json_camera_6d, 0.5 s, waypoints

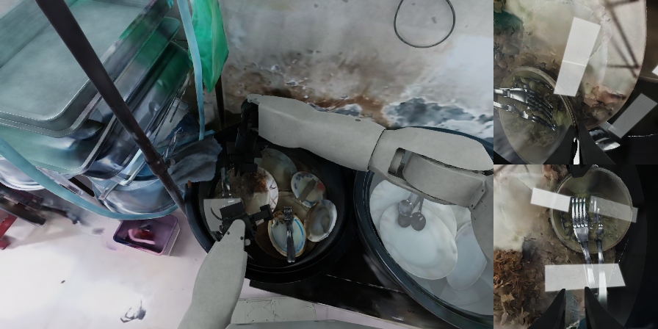R -26 25 776, -20 81 56, -97 -8 -24, 16. L -36 171 754, -9 12 99, 31 95 -9, 4. Base. Head -3 60. Camera 1511, 0 -49 -87
{"right": {"position": [-0.026, 0.025, 0.776], "rotation": [0.145, 0.588, -0.796, -0.968, -0.082, -0.237], "gripper": 0.016}, "left": {"position": [-0.036, 0.171, 0.754], "rotation": [0.946, -0.299, 0.122, 0.311, 0.946, -0.091], "gripper": 0.004}, "base": [0.000, 0.000, 0.000], "head": [-0.052, 1.048]}

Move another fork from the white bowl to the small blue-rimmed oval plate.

{"right": {"position": [-0.039, 0.042, 0.791], "rotation": [0.149, 0.589, -0.794, -0.969, -0.073, -0.236], "gripper": 0.016}, "left": {"position": [-0.036, 0.171, 0.754], "rotation": [0.946, -0.300, 0.123, 0.311, 0.946, -0.091], "gripper": 0.002}, "base": [0.000, 0.000, 0.000], "head": [-0.051, 1.049]}
